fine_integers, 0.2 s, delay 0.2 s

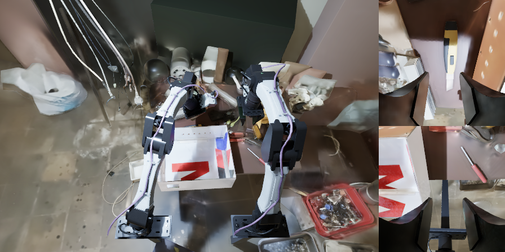R 395 -206 233, 12 1 -99, 5 -100 0, 44. L 508 26 130, 15 -41 -90, -99 -14 -10, 44. Camera -122 41 1030, 53 0 -85, -1 -100 -1
39490,-20587,23310,-31309,-845,-1919,4403,50809,2611,12965,21410,-19060,5798,4431

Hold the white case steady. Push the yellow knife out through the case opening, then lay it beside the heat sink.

done
